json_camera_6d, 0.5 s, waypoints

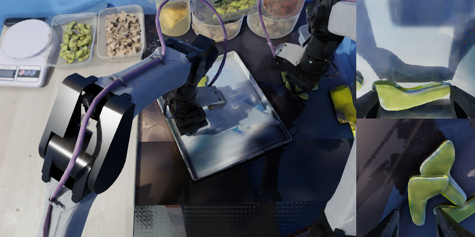R 313 -84 787, 5 45 89, 69 -66 30, 35. L 17 6 763, 4 47 88, 39 80 -44, 65. Camera 688, -5 -46 -88
{"right": {"position": [0.313, -0.084, 0.787], "rotation": [-0.725, -0.599, 0.339, 0.687, -0.663, 0.298], "gripper": 0.035}, "left": {"position": [0.017, 0.006, 0.763], "rotation": [0.918, -0.365, 0.152, 0.394, 0.805, -0.444], "gripper": 0.065}}

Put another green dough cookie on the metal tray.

{"right": {"position": [0.313, -0.075, 0.801], "rotation": [-0.730, -0.586, 0.352, 0.682, -0.659, 0.317], "gripper": 0.035}, "left": {"position": [0.015, 0.013, 0.770], "rotation": [0.922, -0.356, 0.151, 0.385, 0.807, -0.448], "gripper": 0.053}}
